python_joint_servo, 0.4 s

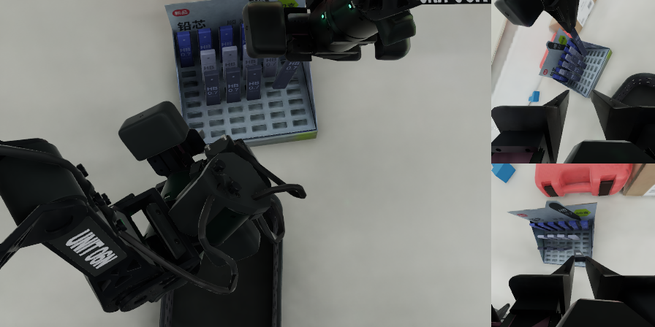R joints 20 128 78 -16 -7 18, 432 -98 156, 31 26 -92, 15 -96 -23, 17. L joints -59 128 41 39 -37 22, 302 20 149, 81 -15 -57, -56 -49 -67, 32. Camera -13 -13 838, 40 -2 -92, -2 -100 1
right.servo_j([0.355, 2.236, 1.362, -0.286, -0.122, 0.312])
right.gripper.move(0.017)
left.servo_j([-1.025, 2.235, 0.721, 0.688, -0.654, 0.387])
left.gripper.move(0.032)

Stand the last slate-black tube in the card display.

right.servo_j([0.347, 2.275, 1.365, -0.231, -0.139, 0.321])
right.gripper.move(0.000)
left.servo_j([-0.950, 2.239, 0.638, 0.860, -0.511, 0.165])
left.gripper.move(0.033)
